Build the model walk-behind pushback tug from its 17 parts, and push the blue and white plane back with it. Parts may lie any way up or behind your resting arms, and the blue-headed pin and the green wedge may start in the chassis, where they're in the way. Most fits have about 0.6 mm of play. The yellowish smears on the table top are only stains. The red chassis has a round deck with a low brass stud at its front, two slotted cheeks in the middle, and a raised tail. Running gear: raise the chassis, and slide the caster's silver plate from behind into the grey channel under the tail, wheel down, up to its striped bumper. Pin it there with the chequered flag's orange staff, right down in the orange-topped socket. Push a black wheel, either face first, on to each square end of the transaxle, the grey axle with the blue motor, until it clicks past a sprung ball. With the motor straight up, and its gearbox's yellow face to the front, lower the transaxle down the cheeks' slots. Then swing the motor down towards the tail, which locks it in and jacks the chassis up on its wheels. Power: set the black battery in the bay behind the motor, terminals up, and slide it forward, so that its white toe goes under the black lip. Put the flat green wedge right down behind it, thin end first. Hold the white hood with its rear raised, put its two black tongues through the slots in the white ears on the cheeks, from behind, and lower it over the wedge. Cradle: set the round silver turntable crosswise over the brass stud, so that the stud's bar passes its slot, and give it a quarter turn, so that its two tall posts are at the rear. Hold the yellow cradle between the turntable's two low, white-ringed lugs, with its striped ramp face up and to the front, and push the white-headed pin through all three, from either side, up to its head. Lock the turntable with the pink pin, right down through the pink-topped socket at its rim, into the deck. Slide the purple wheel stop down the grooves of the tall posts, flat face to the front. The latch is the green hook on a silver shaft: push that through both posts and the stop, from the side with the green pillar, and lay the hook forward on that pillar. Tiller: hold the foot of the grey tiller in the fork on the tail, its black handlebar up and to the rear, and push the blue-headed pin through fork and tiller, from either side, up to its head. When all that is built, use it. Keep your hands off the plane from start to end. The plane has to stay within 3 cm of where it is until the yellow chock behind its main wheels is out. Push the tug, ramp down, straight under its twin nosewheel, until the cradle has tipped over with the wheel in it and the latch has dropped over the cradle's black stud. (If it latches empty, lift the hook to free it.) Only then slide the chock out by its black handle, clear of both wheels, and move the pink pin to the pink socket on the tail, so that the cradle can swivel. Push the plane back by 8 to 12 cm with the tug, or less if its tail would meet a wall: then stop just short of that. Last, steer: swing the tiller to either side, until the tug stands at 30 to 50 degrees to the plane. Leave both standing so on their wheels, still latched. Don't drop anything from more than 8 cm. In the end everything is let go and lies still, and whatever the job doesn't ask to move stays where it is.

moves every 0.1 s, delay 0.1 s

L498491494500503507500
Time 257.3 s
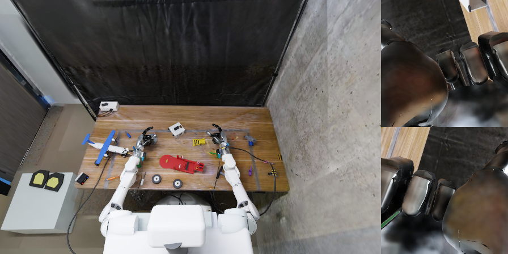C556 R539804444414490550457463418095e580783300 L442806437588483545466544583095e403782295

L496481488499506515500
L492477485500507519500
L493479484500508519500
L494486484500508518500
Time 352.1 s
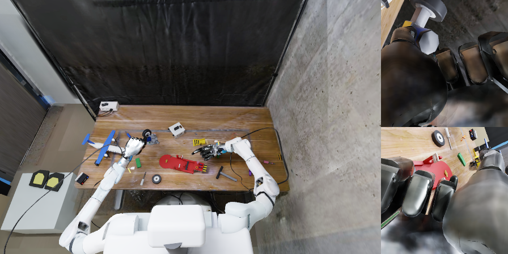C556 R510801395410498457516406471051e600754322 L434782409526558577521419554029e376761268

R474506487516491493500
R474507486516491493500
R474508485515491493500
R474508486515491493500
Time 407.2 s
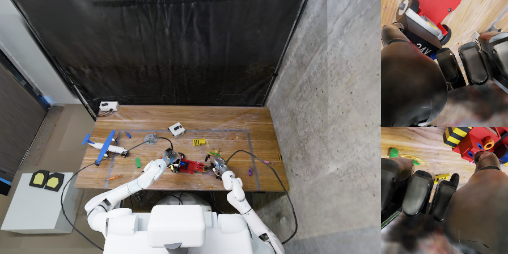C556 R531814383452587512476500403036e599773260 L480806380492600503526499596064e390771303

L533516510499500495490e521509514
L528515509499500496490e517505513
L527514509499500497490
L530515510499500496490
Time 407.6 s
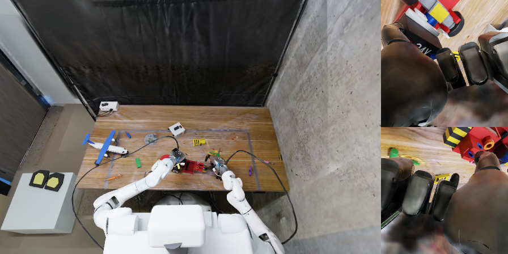C556 R531814383452587512476500403036e599773260 L491813383498600501526500597064e398775307

L527514509499500496490
L523514508499499497490
L519514507
L517512506500500498490
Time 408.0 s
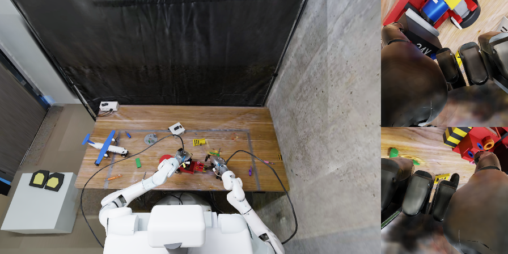C556 R531814383452587512476500403036e599773260 L500819386502600499525501597064e405778309

L514509505500500498490
L508508504
L505508502
L502507501
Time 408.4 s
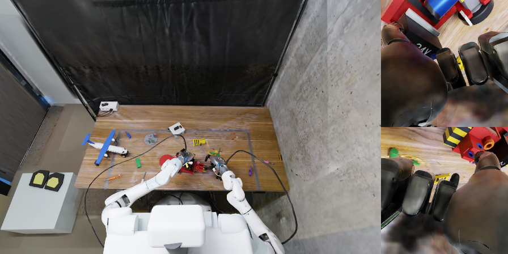C556 R531814383452587512476500403036e599773260 L504824388503600499525500597064e408780309

L503507500
L503506501
L503506501
L503506500
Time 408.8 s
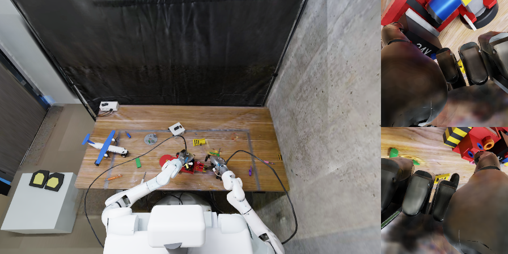C556 R531814383452587512476500403036e599773260 L504827388503600499525501597064e409780308

L502503500
L502500500
L502498501
L502498501
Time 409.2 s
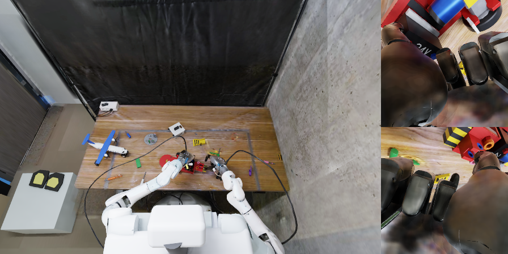C556 R531814383452587512476500403036e599773260 L505829388503600498525501597064e409781308

L502498501
L502498501
L501498501
hold
hold
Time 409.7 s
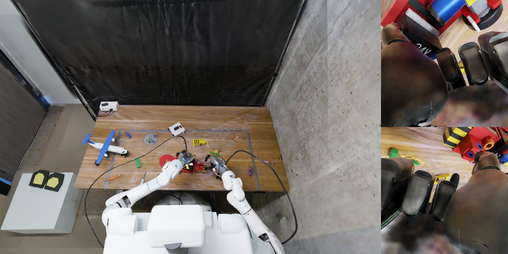C556 R531814383452587512476500403036e598773260 L505828388504600499525500597064e409781308

hold
R496508501501501500500
R492514502
R491517500
R493513501
R495510502
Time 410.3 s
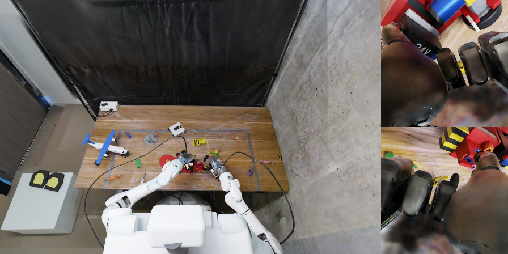C556 R528819383452587513475501403036e597774260 L505828388504600499525500597064e409781308

R495509502
R497506501
R498506501
R498507501
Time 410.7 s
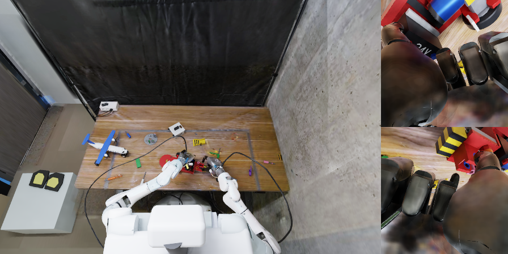C556 R526821384452587513475501403036e596776261 L505828388504600499525500597064e409781308

R497508501
R497507501
R498504500
hold
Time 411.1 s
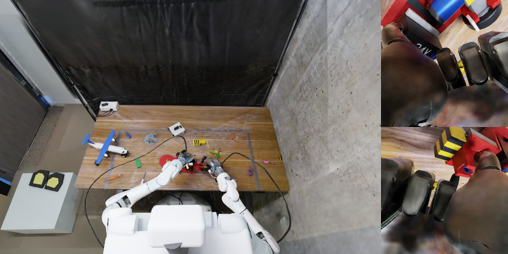C556 R525823384452587513475501403036e595776262 L505828388504600499525500597064e409781308

hold
hold
R500501500500500499464
R500501500500500499464
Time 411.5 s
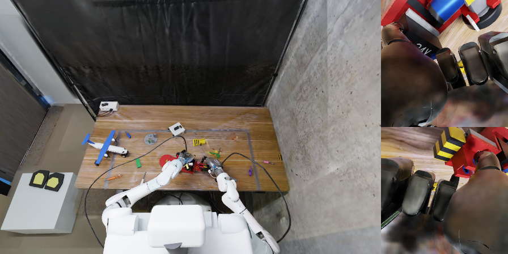C556 R525824384452587513475501403030e595776262 L505828388504600499525500597064e409781308

R500500500500500500478
R501500500500500500478
R501500500500500500478
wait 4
L501502499500499498490
L501503499500498497490
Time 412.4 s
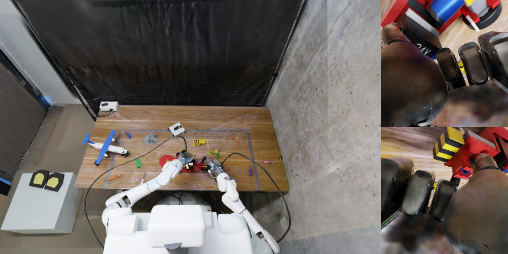C556 R525824384452587513475501403024e595776262 L505828388504600499525500597064e409781308

L500506498
L499507498
L499506499
L499506499
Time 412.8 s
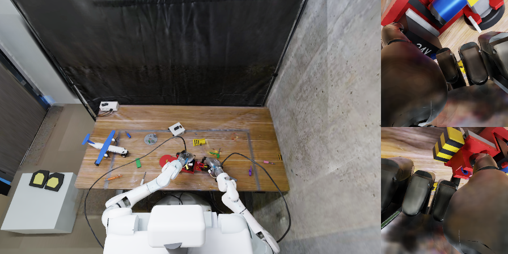C556 R525824384452587513475501403024e595776262 L505829388506600500524499597064e409781306

L500506499
L500507498
L500509497
L500511497
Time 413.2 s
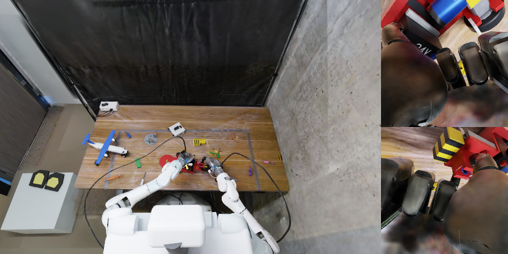C556 R525824384452587513475501403024e595776262 L505830389507600500523498597064e409782306

L500511496
L499510495
L500500500500500500490
hold
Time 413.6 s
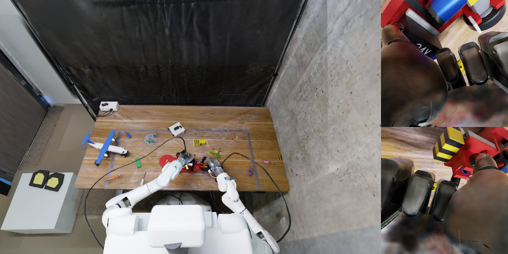C556 R525824384452587513475501403024e595776262 L506830389507600501523497597064e409782306

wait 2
L500502496499500501490
L499502493498500502490
L500502493
L501502495
L500502496
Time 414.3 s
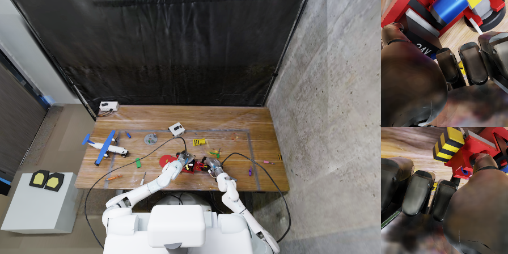C556 R525824384452587513475501403024e595776262 L506830388506600500523499597064e410782306

L499502497
L498502498
L498502499
L498501500
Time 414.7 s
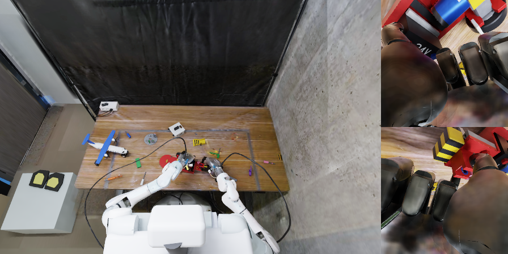C556 R525824384452587513475501403024e595776262 L506830387506600500523499597064e409782306

L499501501
L499501501
L500501501
L501501501
hold
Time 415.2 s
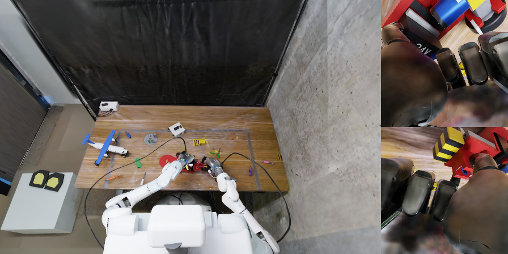C556 R525824384452587513475501403024e595776262 L505830388506600499523499597064e409782306

L501501499
L500502499
L499503499
L499503499
L499504498
L499504499
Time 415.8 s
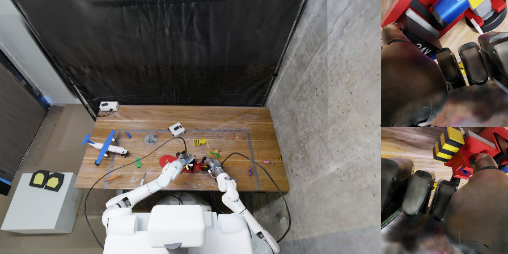C556 R525824384452587513475501403024e595776262 L506830388506600500523499597064e410782306

L499504499
L499503499
L500503499
L500502499
hold
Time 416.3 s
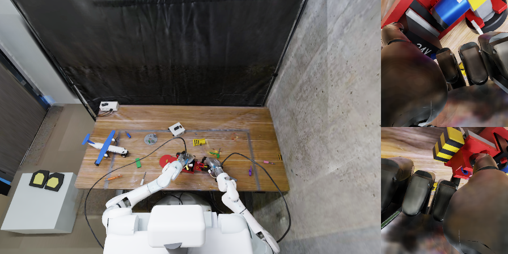C556 R525824384452587513475501403024e595776262 L505831388506600500523499597064e410782306

hold
L500503500
L500506500
L500507499
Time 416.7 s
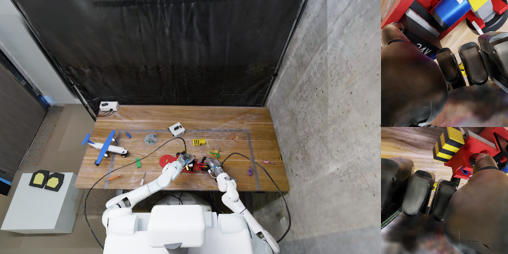C556 R525824384452587513475501403024e595776262 L505832388506600500523499597064e410782306

L500504499
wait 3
L498501500
L496501500
L494501501
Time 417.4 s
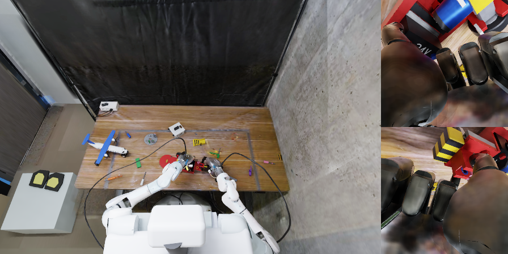C556 R525824384452587513475501403024e595776262 L505833388506600500523499597064e409782305

L493501502
L492501502
L492501502
L494501501
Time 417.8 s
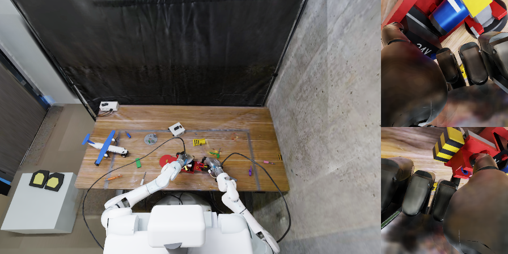C556 R525824384452587513475501403024e595776262 L504833388506600500524499597064e408782305

L496501501
L497501500
L497501500
L497501500
L497501500
L498501500
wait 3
R500500500500500500529 L499501500500500501532
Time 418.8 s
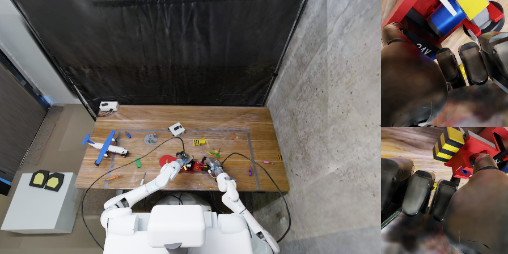C556 R525824384452587513475501403024e595776262 L503833388506600500523499597064e407781305

R500500500500500500529 L499501500500500501532
R500500500500500500521 L499500501500500500525
L502498500
L502498500
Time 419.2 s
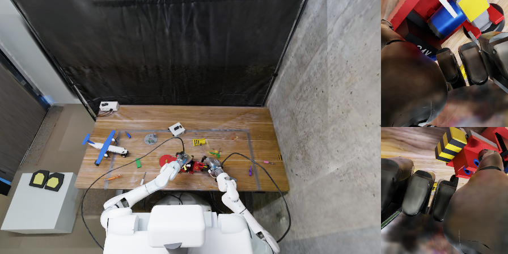C556 R525824384452587513475501403047e595776262 L502834388505600499523500597090e407781305

L502498500
L502499500
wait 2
R502497500 L500496500
R503495499 L500493500
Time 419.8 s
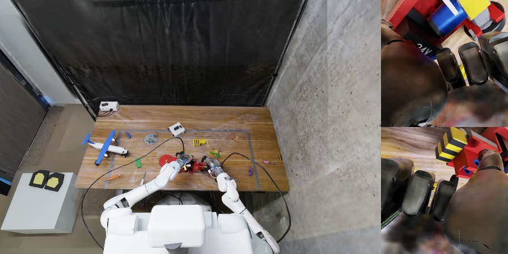C556 R525824384452587513475501403047e595776262 L502833388506600500523499597090e407781305

R505490498 L499487501
R507486497 L498483502
R512477499499500499500 L493471503501501501500
R516470501498499498500 L488462503501503501500
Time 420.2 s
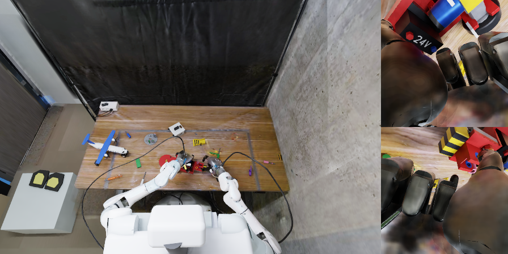C556 R528819383452587513475500403047e597775261 L502828387505600499524500597090e407780306

R511477503 L491472505
R505489504 L495488505
L498500501
hold
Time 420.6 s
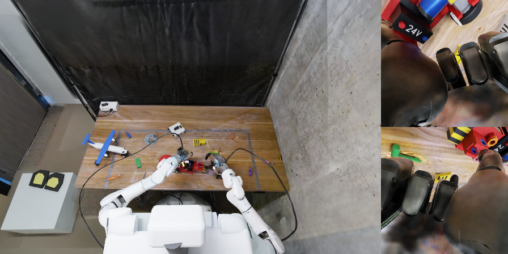C556 R531813384453588511476500403047e600773264 L500820388505600500526499597090e403777308

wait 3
R505486516497497496500 L481486500502505502460
R511473532493494492500 L463472501504510504460
R515462544496494491500 L455470507506511505473
R513462542498494492500 L459477508506510505493
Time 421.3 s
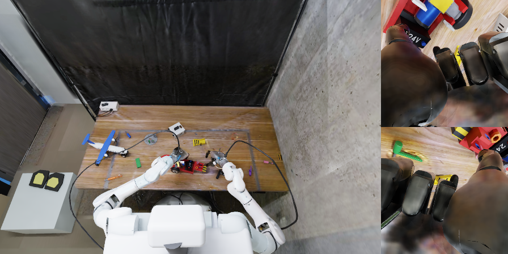C556 R533809389459591501481493402047e602771275 L492815387502600501535498594047e395772307

R511468536497495493500 L461484505506510505500
R508478525498497495500 L475490504504506503500
R505487515 L473494504503506503500
R501497504 L470495501503509503500
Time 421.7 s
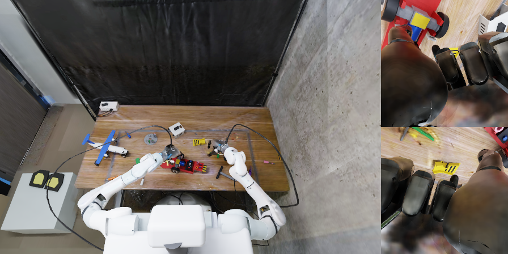C556 R536799400466594495486490401047e605765293 L479809387497600507547495588041e382761305

L458495505505510505500
L472497504503506503500
L472501502503505504500
L469502500503509504500
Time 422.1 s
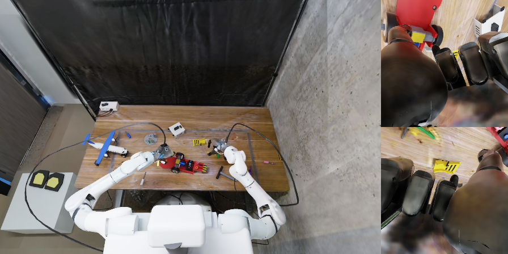C556 R536799400466594495486490401047e605765293 L468807388494599512557494582041e374751301

L459503501504510505500
L471502503503506503500
L472505502502506503500e494490490
L469507500503509504500e495491490
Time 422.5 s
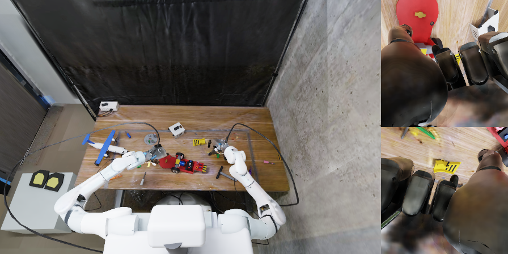C556 R536799400466594495486490401047e605765293 L457808388491598517567493574041e369742297

L460509502503509505500
L474506501502505503500
L474508501502506503500
L471511500503509503500e498498494
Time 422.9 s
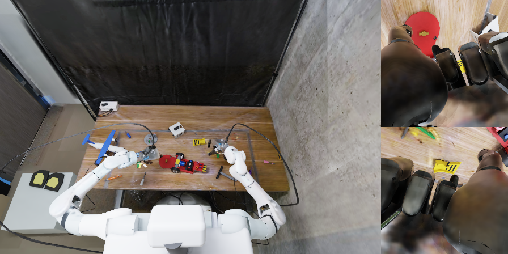C556 R536799400466594495486490401047e605765293 L445811388489597522575494565041e367738294

L461515501502509504500e499500493
L476509500501505502500
L478511500501505502500
L474515500503508502500
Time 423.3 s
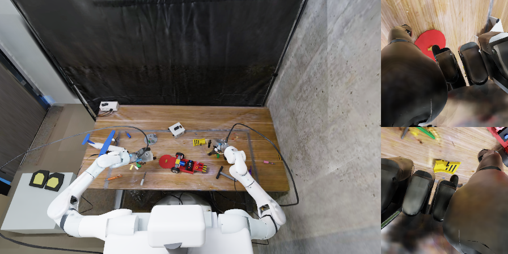C556 R536799400466594495486490401047e605765293 L434815388487595527583495556041e367737292

L465519500503508503500e502509496
L478513498501505502500e503514496
L483515499500504501500
L481518500502506501500
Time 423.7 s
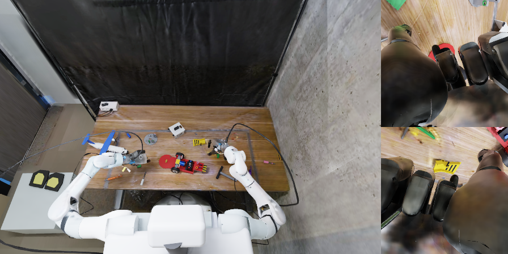C556 R536799400466594495486490401047e605765293 L424820388486594532588497547041e367739291

L477521500502506502500
L485515499501505501500e503511499
L489514499500503501500e504514499
L493512500501502500500
